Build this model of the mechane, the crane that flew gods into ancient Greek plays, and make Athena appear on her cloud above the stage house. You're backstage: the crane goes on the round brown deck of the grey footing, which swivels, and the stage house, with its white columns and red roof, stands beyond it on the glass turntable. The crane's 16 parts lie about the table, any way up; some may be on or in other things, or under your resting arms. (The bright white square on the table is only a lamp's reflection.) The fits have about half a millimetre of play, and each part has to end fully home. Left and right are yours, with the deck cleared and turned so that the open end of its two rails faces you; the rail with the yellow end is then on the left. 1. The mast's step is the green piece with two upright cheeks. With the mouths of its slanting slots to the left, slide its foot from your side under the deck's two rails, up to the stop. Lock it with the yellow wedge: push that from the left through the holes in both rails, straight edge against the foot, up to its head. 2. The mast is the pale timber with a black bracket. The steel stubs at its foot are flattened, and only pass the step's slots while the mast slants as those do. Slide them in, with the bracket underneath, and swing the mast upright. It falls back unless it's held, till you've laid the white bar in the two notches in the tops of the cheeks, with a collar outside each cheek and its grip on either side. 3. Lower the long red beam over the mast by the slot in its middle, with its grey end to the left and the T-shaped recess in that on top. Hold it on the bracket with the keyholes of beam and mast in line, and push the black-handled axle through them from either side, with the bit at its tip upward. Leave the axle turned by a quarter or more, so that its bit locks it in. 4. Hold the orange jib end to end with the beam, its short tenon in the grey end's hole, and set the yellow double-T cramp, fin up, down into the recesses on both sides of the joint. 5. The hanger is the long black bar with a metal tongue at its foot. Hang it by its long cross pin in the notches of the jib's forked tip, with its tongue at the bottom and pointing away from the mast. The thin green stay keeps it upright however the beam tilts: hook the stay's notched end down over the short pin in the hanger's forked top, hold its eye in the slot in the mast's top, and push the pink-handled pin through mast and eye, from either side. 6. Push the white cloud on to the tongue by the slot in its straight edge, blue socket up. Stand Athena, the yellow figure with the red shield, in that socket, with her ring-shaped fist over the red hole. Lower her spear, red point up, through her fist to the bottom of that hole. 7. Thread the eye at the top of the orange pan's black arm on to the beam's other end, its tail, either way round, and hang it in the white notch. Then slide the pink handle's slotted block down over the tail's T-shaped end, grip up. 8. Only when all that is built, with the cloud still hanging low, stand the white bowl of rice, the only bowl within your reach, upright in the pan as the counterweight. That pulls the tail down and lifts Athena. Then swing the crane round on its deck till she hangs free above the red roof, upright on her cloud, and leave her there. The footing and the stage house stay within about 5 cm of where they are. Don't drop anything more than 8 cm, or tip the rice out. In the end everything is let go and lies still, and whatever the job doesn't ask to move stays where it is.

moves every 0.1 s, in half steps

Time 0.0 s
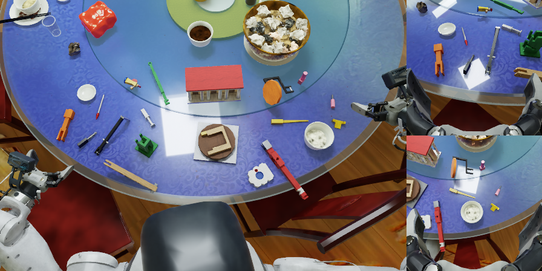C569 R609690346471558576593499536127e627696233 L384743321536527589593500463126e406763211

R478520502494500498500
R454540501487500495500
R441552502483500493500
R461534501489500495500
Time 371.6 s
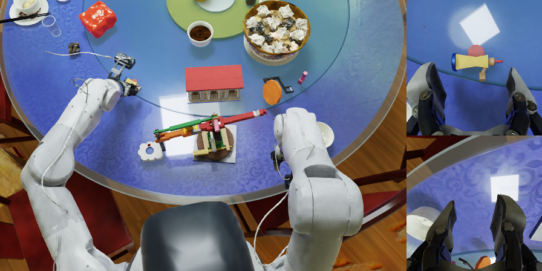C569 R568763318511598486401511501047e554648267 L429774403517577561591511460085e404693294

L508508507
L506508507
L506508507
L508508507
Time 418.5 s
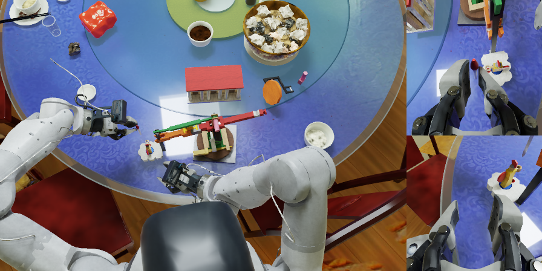C569 R463758311412531536538500592040e551665286 L446744343583555511505512401009e385669269

L507496488492494494491
L508496490493494495491
L507494492492492493491e510482497
L508494490492492493491e513480499
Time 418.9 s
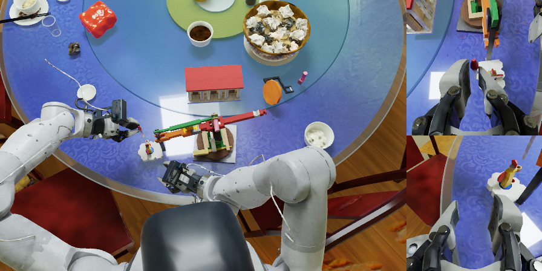C569 R463758311412531536538500592040e551665286 L449742342585551513511506401009e385667268

L506498490493492495491
L506498490493494495491
L508496490493494495491
L505498493495494496491
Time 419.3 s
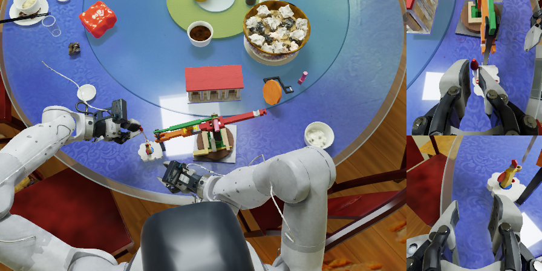C569 R463758311412531536538500592040e551665286 L450741340586549515516501401009e386665268

L502500494e510488502
Le509490504
hold
hold
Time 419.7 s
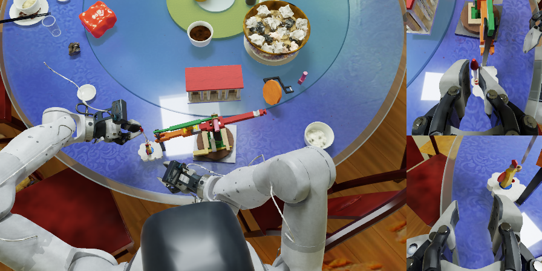C569 R463758311412531536538500592040e551665286 L450741340586548515517500401009e387664268

hold
L496502500
L495506502498500499491
L495510502
L497510501
L500508500e511494509
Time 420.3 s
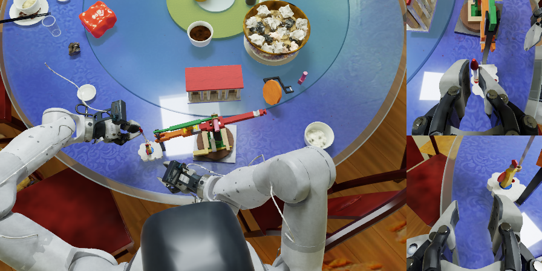C569 R463758311412531536538500592040e551665286 L450743340587548515517499401009e387665269

L502506501e513492510
L498514499
L498514499
L498514499
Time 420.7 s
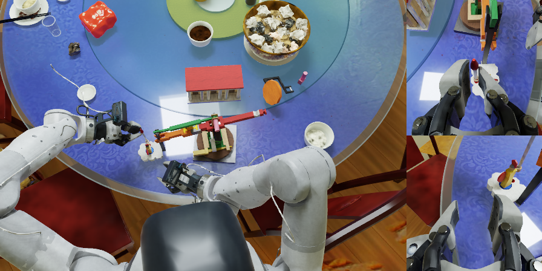C569 R463758311412531536538500592040e551665286 L450745340586548515517499401009e388664271

L500512500
L500512500
L500512500e513498512
L502510501e514496512
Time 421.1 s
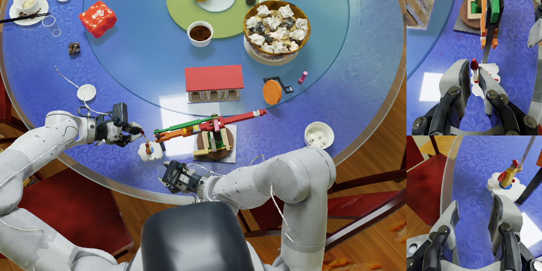C569 R463758311412531536538500592040e551665286 L450747340587548515517500401009e389665272

L498516499
L498514499
L498514499
L500512500
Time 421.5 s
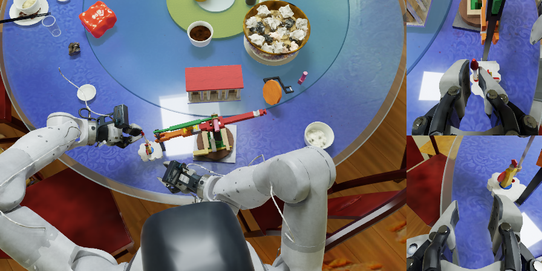C569 R463758311412531536538500592040e551665286 L450750340586548515517499402009e390666273

L502512501
L502512501
L502512501
L502512501
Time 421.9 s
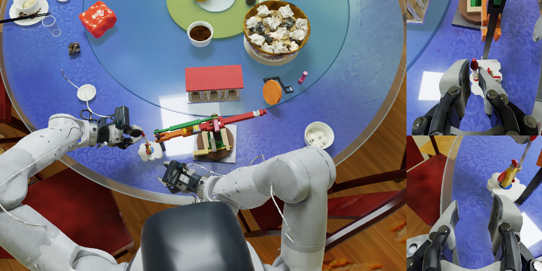C569 R463758311412531536538500592040e551665286 L450753340586548515517499402009e390667275

L501512498e511500511
L501512498e511500511
L498514499
L498514499
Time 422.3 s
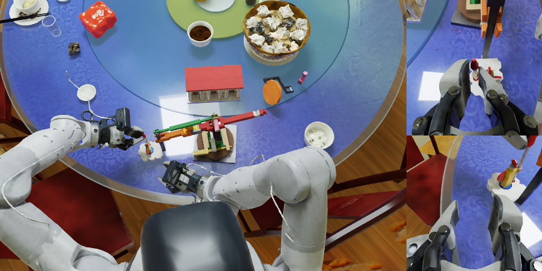C569 R463758311412531536538500592040e551665286 L450755340586548515517499401009e392667276

L500514500
L500512500
L502506501
hold
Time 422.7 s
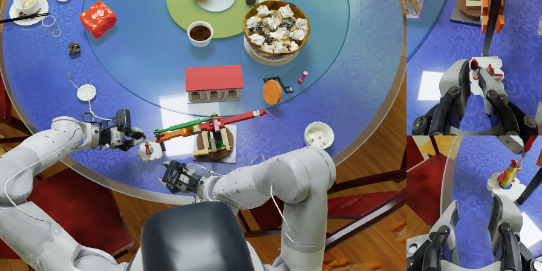C569 R463758311412531536538500592040e551665286 L450757340586548515517499402009e392668277

hold
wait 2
L500500500500500500516
L500500500500500500516
L500500500500500500513
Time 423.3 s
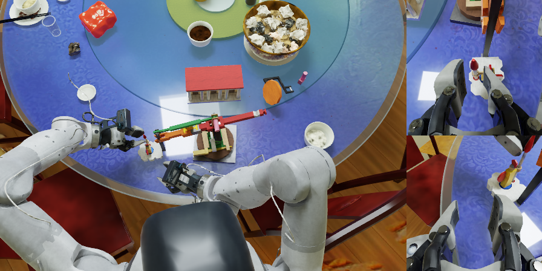C569 R463758311412531536538500592040e551665286 L450757340586548515517499402023e392668277

hold
hold
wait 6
R523492501513494490500 L482488497
R546486499524490479500 L464478494
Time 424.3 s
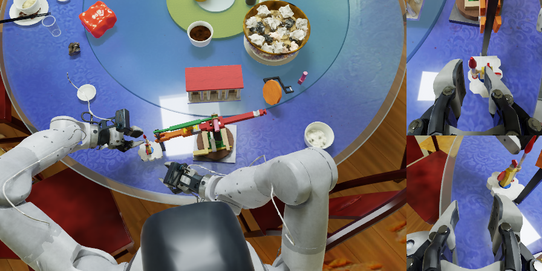C569 R466757310412533535535494593040e551663283 L448755339587548514516499401024e391668276

R558480502530490475495 L452472496
R557480498530488475495 L452472496
R556480499530490475500 L470484499
R558480502530490475500e506456444 L488494502
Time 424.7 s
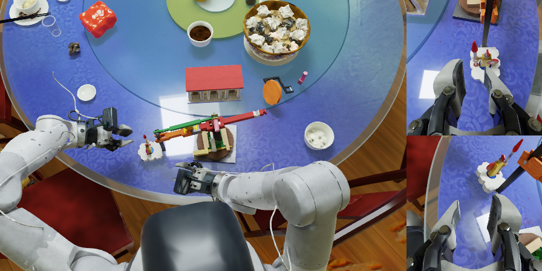C569 R477754309416541535523469592037e551652272 L441751339586548515517500401024e388667272

R558482502527488476500e508462445
R558480506529490477500
R557484513530490475500 Le513492510
R559488515528490475500 Le517490511
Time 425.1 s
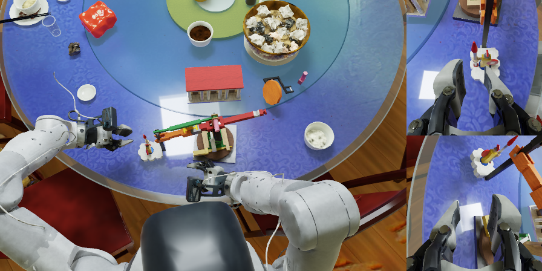C569 R488751310420548536508448585037e550646262 L441751339587548515517499401024e389666272

R559490524529490477500e504482465 L498504499
R558492526529490477500e508488475
R559492531529492477500
R558492532529490477500
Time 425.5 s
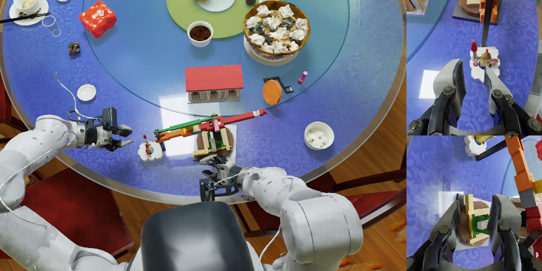C569 R500749315425553540491432573037e549643256 L441751338586548515517499401024e390665273

R558494532529490477500e499496487
R559494535529490477500e507496492 Le515492511
R557492536528492479500 Le517492511
R558494539529492477500 L496502498
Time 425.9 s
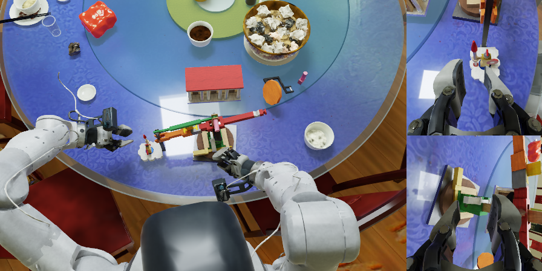C569 R511748321430556545473421556037e548643255 L441751338586548515517499401024e392664274

R557498541528490475500
R558500543528490475500e508504512
R560502544528490475500e520504519
R557498545528490479500
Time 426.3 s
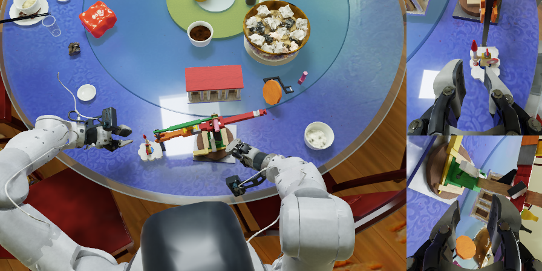C569 R523748329436558551455418536037e548644258 L441751338586548515517499402024e392664274

R557500545528490479500 Le514494508
R560504544527490476500e503514529 Le515494511
R559506546528490475500e511514532
R557502551528490479500
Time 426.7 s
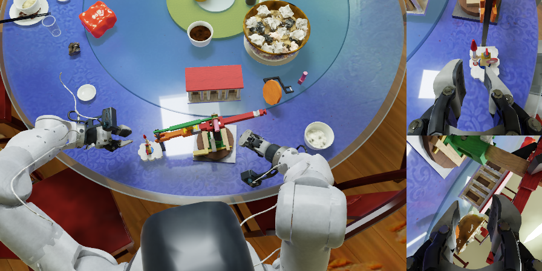C569 R534749338441556558439422514037e548647263 L441751338586548515517499401024e394663275

R554508552524490478500
R555514555524490478500
R536510539517494485500e547508522
R535504542515496489500
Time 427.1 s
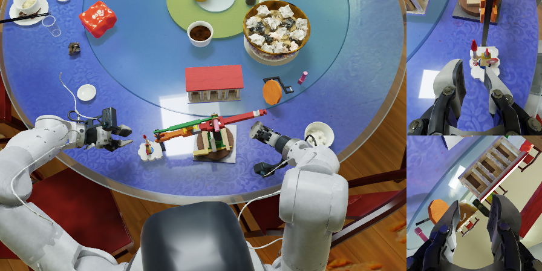C569 R543751347445555563429430498037e551651271 L441751338586548515517499401024e394663276

R538508550519490484500 Le514496508
R539510548517494485500e536520528 Le515496511
R537510547519494486500 L498504499
R538510555521492485500
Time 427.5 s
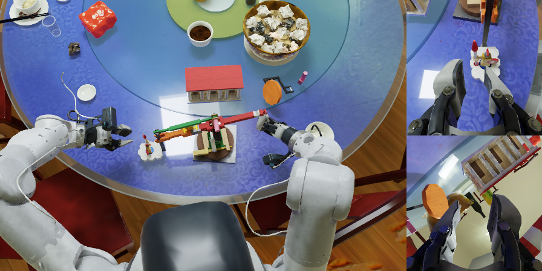C569 R550753357447552567422440484037e557655276 L441751339586548515517500401024e396663276

R537514547517494485500e532526528
R539512548517494485500e538526524
R540510555521492485500
R537510547517494485500
